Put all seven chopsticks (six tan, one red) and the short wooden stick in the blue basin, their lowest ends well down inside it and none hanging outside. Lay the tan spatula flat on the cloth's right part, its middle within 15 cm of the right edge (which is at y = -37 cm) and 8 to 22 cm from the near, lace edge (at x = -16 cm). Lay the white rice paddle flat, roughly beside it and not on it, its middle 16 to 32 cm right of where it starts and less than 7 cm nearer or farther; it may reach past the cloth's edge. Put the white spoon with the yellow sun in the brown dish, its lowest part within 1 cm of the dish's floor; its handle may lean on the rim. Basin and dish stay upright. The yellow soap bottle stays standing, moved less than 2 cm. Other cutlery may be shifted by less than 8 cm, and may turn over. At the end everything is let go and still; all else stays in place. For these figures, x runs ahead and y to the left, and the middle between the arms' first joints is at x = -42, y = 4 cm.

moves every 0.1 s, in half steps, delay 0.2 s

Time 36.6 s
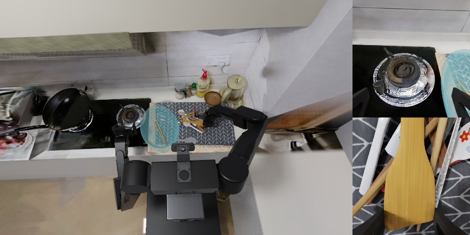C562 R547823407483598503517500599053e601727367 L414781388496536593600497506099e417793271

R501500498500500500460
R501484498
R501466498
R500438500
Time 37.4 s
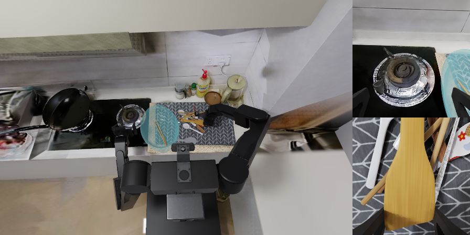C562 R548815405485599502517501599053e603723366 L414781388496536593600497506099e417793271

R495472504e514494491
R500480504e514498491
R500484504
R506492497
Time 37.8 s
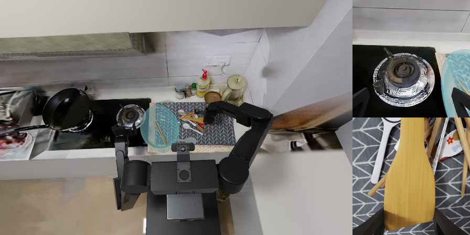C562 R547809406484599502516500599053e605720365 L414781388496536593600497506099e417793271

R506494497
R504494497
R497494501
R496496500
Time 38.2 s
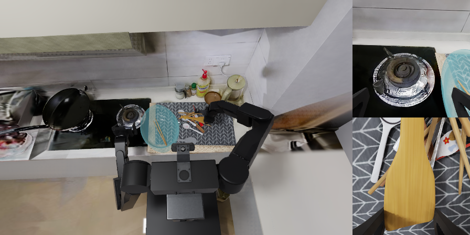C562 R548808406484599503517500599053e606719365 L414781388496536593600497506099e417793271

hold
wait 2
R512500490500510500490
R522502480500520500490
R532506461498528504490
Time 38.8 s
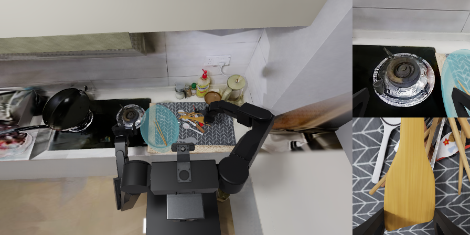C562 R548808407484599504518499598053e607719364 L414781388496536593600497506099e417793271

R536512449496532503490
R534512441496532503490
R529508445498532504490
R529506445497532505490
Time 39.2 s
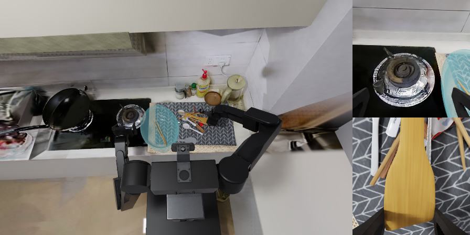C562 R555808402485598509539497592053e615720357 L414781388496536593600497506099e417793271

R531508446498532504490
R533508447498534504490
R530508443495534504490e538516450
R529508445498532504490e533516450
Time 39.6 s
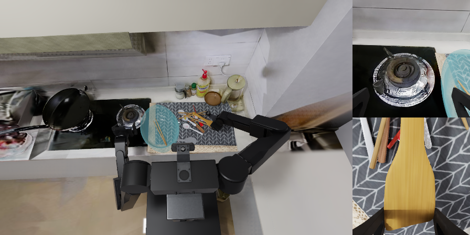C562 R563809394487598514562497578053e624721348 L414781388496536593600497506099e417793271

R530508448498534504490
R530506448498534504490
R531506451498534504490
R533508447496534503490
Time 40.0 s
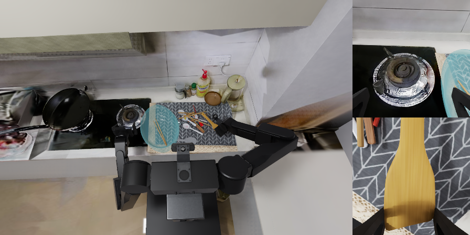C562 R571810385490598518581497559053e630723339 L414781388496536593600497506099e417793271

R534510448498534504490
R531512451498534504490
R533516452497534501490
R525532457499524502490
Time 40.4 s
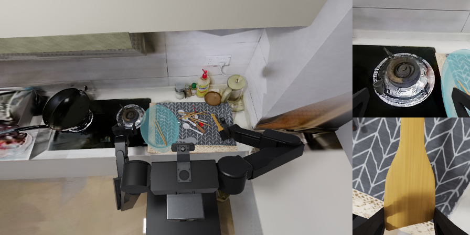C562 R579812377494598521593498536053e635724332 L414781388496536593600497506099e417793271

R520544463498516504490
R521544466495514502490
R520540484496508498490
R518536496
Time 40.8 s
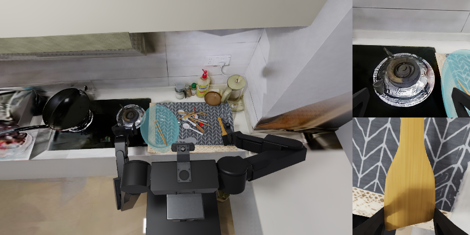C562 R582817369495597522598501521053e637725327 L414781388496536593600497506099e417793271

R517536502e496524498
R512534499e496526500
R502530501
R498526504
